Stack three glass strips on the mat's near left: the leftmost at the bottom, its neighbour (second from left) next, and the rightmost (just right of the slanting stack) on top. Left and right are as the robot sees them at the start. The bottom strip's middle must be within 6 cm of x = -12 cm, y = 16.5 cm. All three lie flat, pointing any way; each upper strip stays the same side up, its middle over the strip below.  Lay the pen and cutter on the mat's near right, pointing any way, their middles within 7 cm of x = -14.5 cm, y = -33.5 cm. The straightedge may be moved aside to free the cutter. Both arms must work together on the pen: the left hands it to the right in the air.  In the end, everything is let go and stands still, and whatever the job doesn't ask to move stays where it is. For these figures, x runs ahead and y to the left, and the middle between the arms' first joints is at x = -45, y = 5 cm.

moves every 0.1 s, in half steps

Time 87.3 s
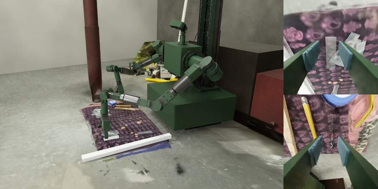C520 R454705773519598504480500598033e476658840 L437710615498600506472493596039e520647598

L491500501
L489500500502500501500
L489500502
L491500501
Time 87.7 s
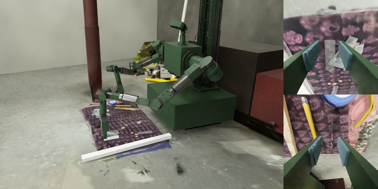C520 R454705773519598504480500598033e476658840 L435710615498600507472493596039e519645599

L496498500
hold
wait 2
L502510501
L502518501
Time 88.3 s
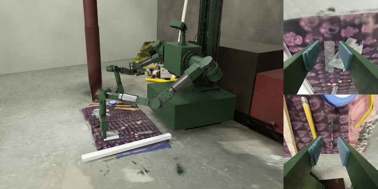C520 R454705773519598504480500598033e476658840 L434710615498600507472492596039e518645599

L502522501
L502522501
L499520502
L500518500
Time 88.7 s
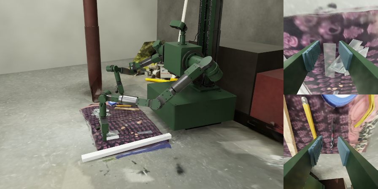C520 R454705773519598504480500598033e476658840 L434714615497600508472492596039e519645600

L502516501
L500514500
L500510500500500500473
L500502500500500500473
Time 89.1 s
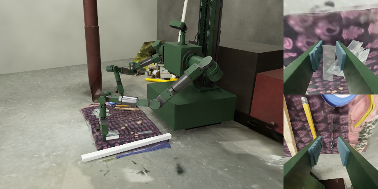C520 R454705773519598504480500598033e476658840 L434716617497600508473491596026e519645601

L502502501500500500486
L500502500501498498487
L500502500501498498487
L501490498
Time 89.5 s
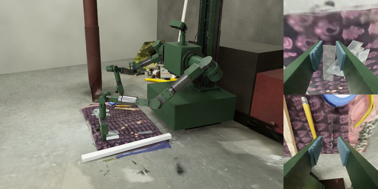C520 R454705773519598504480500598033e476658840 L434716616498600508472491596026e518645601

L501480498
L500478500
L500478500
L500476500
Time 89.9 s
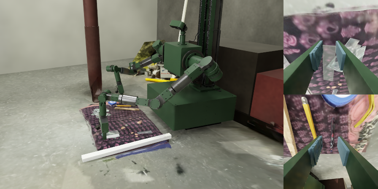C520 R454705773519598504480500598033e476658840 L434713616498600508472492596026e518645600

L500476500
L500476500
L500476500
L501486498
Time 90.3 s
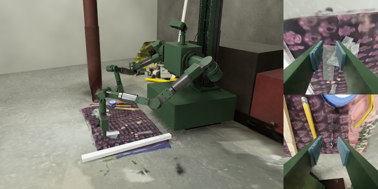C520 R454705773519598504480500598033e476658840 L434708616498600508472492596026e518644600

L500496500
hold
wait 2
L502500501e503506497
L509498503499500502490e510514491
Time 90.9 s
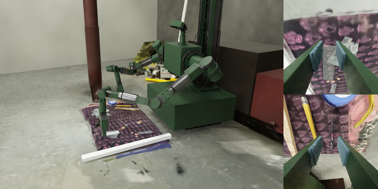C520 R454705773519598504480500598033e476658840 L434707616497600508472492596026e518644599

L520498510497500503490e519524484
L535500515495498502490e525534477
L549500524495500502490e533540474
L565504533495502502490e540544472
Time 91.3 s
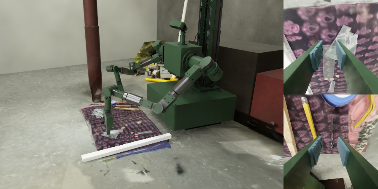C520 R454705773519598504480500598033e476658840 L442706621495600505472494596026e524651594

L583508541e545548470
L598510547496504499490e550548469
L612512550497508497490e552546470
L620512551499508497490e554544471
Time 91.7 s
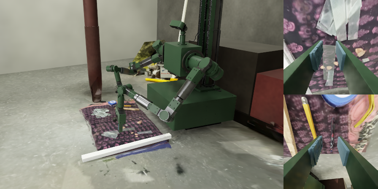C520 R454705773519598504480500598033e476658840 L463707631495600503475496597026e534660588

L622512545501508496490e554540471
L618508539501508496490e548534475
L603506532501508496490e541526481
L579504523501506496490e530518488
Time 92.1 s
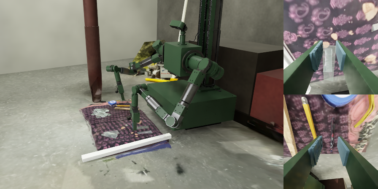C520 R454705773519598504480500598033e476658840 L486708639498600504480495598026e543667584

L546502513e517510494
L519500505e505504498
L504502500
hold
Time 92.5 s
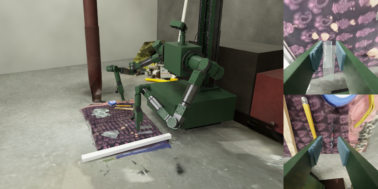C520 R454705773519598504480500598033e476658840 L490708640498600505480495598026e545668583

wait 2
L504510500494500500490
L504522500488500504490
L504526500485502505490e520532539
L505524498486502503490e524538550
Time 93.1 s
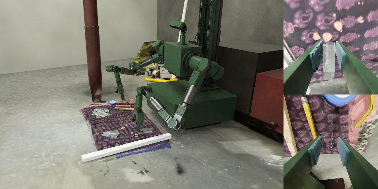C520 R454705773519598504480500598033e476658840 L491713639496600496481504598026e547671587

L505522504493498502490
L501516503
L502508501500500500514
L500502500501500498514e512512515
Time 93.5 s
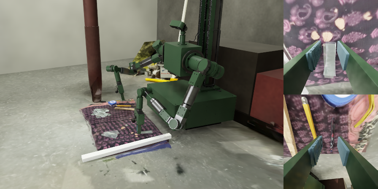C520 R454705773519598504480500598033e476658840 L491715639496600493480506598036e549674590

L500502500500500500506e510512514
hold
hold
hold
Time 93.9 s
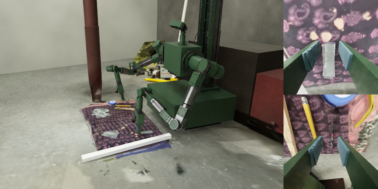C520 R454705773519598504480500598033e476658840 L491715640496600493480506598039e549675592

L500490500
L500480500
L500478500
L500478500e502510524
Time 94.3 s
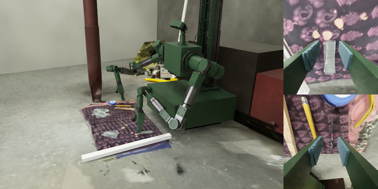C520 R454705773519598504480500598033e476658840 L491712639496600493480506598039e549675592

L500478500e503510527
L501480503
L500488500
hold
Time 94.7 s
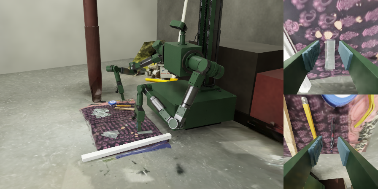C520 R454705773519598504480500598033e476658840 L491709639496600493480506598039e548675595

hold
hold
L490502505e494498504
L460502511502494501500e479488511
L425502519503486503500e457474523
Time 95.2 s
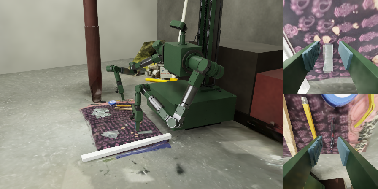C520 R454705773519598504480500598033e476658840 L486709640496600493477505597039e545673597

L397502526505480504500e441462532
L381500528507478505500e432454539
L377494531507478505500e431446543
L386490530507478505500e435444542
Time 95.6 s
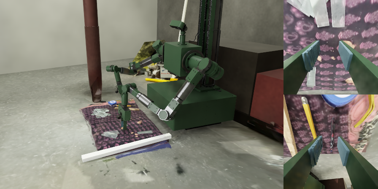C520 R454705773519598504480500598033e476658840 L462710646494600497461500592039e532664605

L403490526507480505500e445448539
L426490522506484502500e458458531
L457494514504490501500e475472521
L483496506e491490507
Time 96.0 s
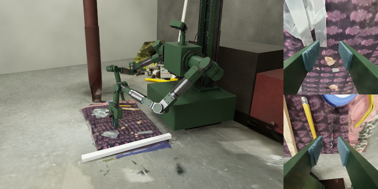C520 R454705773519598504480500598033e476658840 L448708650492600500453496588039e524656610

L497498503
hold
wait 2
L498508499
L499516497
